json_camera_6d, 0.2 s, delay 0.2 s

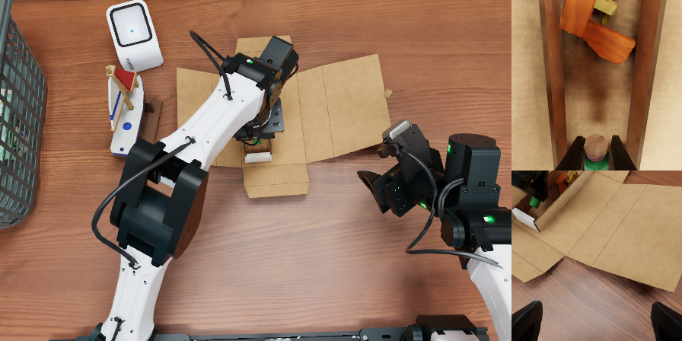R 208 -9 794, -44 -34 83, 80 -57 19, 69. L 1 -75 929, 1 24 97, 99 -11 2, 15. Camera 901, 0 -32 -95
{"right": {"position": [0.208, -0.009, 0.794], "rotation": [-0.407, -0.748, -0.524, 0.800, -0.569, 0.192], "gripper": 0.069}, "left": {"position": [0.001, -0.075, 0.929], "rotation": [-0.111, -0.966, 0.235, 0.994, -0.110, 0.019], "gripper": 0.015}}

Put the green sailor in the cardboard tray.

{"right": {"position": [0.208, -0.009, 0.794], "rotation": [-0.406, -0.748, -0.524, 0.800, -0.568, 0.191], "gripper": 0.068}, "left": {"position": [0.002, -0.061, 0.939], "rotation": [-0.093, -0.958, 0.271, 0.996, -0.090, 0.026], "gripper": 0.010}}
